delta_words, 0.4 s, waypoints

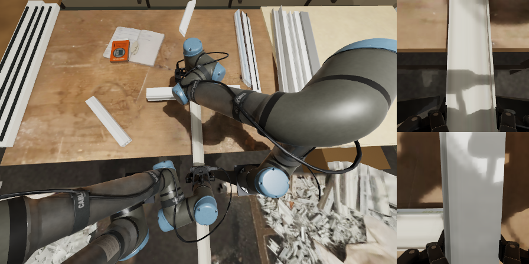R -7 690 452, -1 100 1, -7 -1 100, 64. L 28 736 -5, -2 91 41, 100 0 7, 58. Camera 737, 3 96 28, 100 -3 0

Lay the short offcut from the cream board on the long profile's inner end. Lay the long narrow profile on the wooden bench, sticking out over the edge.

R right 1 down 12 tipaway 0 close 34 L down 3 tipaway 0 close 34
